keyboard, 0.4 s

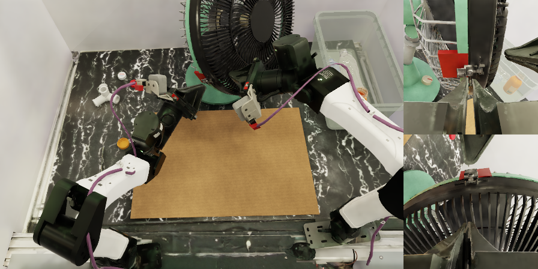R 48 640 539, -85 45 27, -41 -89 20, 0. L -41 667 527, 51 -23 83, 71 -44 -56, 3. Camera 942, -4 86 50, 100 5 0

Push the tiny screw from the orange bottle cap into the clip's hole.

L> w1 x3
